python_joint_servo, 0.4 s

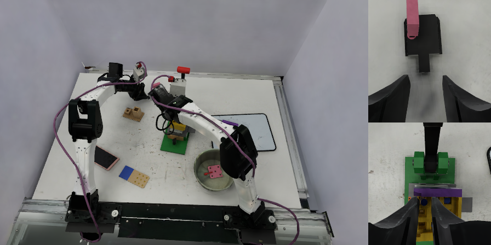R joints 46 118 105 -45 38 44, 403 -6 151, 73 -11 -67, -15 -99 0, 13. L joints -3 142 116 -27 43 40, 582 174 52, 42 -71 -56, -86 -52 1, 40. Camera -152 -48 935, 54 1 -84, 3 -100 1
right.servo_j([0.797, 2.063, 1.829, -0.779, 0.662, 0.763])
right.gripper.move(0.013)
left.servo_j([-0.055, 2.476, 2.029, -0.465, 0.757, 0.700])
left.gripper.move(0.040)

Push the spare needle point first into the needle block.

right.servo_j([0.804, 2.077, 1.850, -0.796, 0.668, 0.773])
right.gripper.move(0.027)
